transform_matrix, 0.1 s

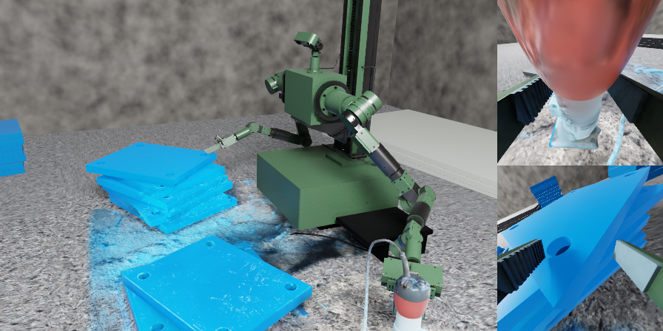R 397 -394 245, 93 1 -37, -11 -94 -31, 86. L 235 1007 231, 63 74 -24, 76 -65 -1, 64. Camera 938 1742 965, -32 -88 -34, -94 34 0
right matrix: 0.350 -0.112 0.930 0.397 -0.329 -0.944 0.010 -0.394 0.877 -0.309 -0.367 0.245; gripper: 0.086
left matrix: 0.164 0.761 0.628 0.235 0.182 -0.649 0.739 1.007 0.970 -0.007 -0.245 0.231; gripper: 0.064

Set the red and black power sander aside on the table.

right matrix: 0.349 -0.112 0.930 0.398 -0.329 -0.944 0.010 -0.394 0.877 -0.309 -0.367 0.245
left matrix: 0.140 0.782 0.607 0.238 0.180 -0.623 0.762 1.020 0.974 0.003 -0.228 0.233; gripper: 0.023
